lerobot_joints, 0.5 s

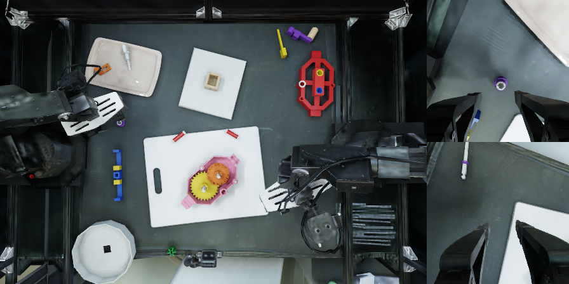R joints 1 -4 32 35 77 -122, -125 -207 138, -56 -20 -80, -36 93 1, 31. L joints 26 -16 53 1 51 -95, 90 275 59, 0 0 -100, 49 -87 0, 45. Camera 15 -8 701, 3 -1 -100, 0 -100 1
{"right_j1.pos": 0.6, "right_j2.pos": -4.2, "right_j3.pos": 31.8, "right_j4.pos": 35.5, "right_j5.pos": 76.9, "right_j6.pos": -122.3, "right_grip.pos": 51, "left_j1.pos": 26.5, "left_j2.pos": -16.0, "left_j3.pos": 52.8, "left_j4.pos": 1.0, "left_j5.pos": 51.4, "left_j6.pos": -94.7, "left_grip.pos": 74}

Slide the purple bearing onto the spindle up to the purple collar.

{"right_j1.pos": 5.5, "right_j2.pos": -11.4, "right_j3.pos": 46.6, "right_j4.pos": 42.8, "right_j5.pos": 68.4, "right_j6.pos": -122.6, "right_grip.pos": 51, "left_j1.pos": 26.5, "left_j2.pos": -16.0, "left_j3.pos": 52.8, "left_j4.pos": 1.0, "left_j5.pos": 51.4, "left_j6.pos": -94.7, "left_grip.pos": 75}
